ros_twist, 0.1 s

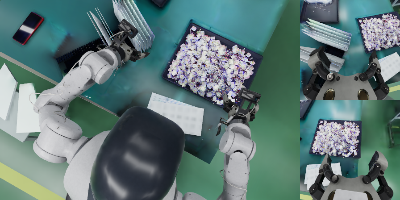R 458 -244 208, 79 12 -60, 13 -99 -2, 121. L 452 232 230, 78 -15 -60, -18 -98 2, 121. Camera 133 -14 1195, 15 8 -99, 50 -87 0

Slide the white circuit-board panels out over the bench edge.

right_twist: {linear: {x: 0.019, y: 0.063, z: -0.055}, angular: {x: -0.48, y: -0.55, z: 0.48}}
right_gripper: {position: 0.115}
left_twist: {linear: {x: -0.013, y: -0.056, z: -0.061}, angular: {x: -0.30, y: -0.17, z: 0.00}}
left_gripper: {position: 0.115}
